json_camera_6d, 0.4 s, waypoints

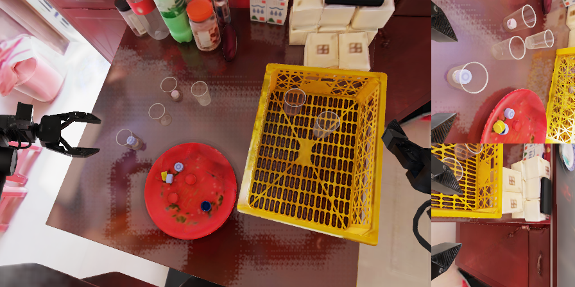R 392 -30 443, 30 -56 77, 95 17 -24, 70. L -367 -24 727, 84 7 54, 11 95 -31, 92. Camera 722, -19 -29 -94
{"right": {"position": [0.392, -0.030, 0.443], "rotation": [-0.003, -0.809, -0.587, 0.954, 0.174, -0.244], "gripper": 0.070}, "left": {"position": [-0.367, -0.024, 0.727], "rotation": [0.530, -0.318, -0.786, 0.112, 0.945, -0.307], "gripper": 0.092}}

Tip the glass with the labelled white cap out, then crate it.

{"right": {"position": [0.393, -0.030, 0.443], "rotation": [-0.005, -0.810, -0.586, 0.955, 0.171, -0.244], "gripper": 0.070}, "left": {"position": [-0.338, -0.020, 0.747], "rotation": [0.531, -0.318, -0.785, 0.111, 0.945, -0.308], "gripper": 0.092}}
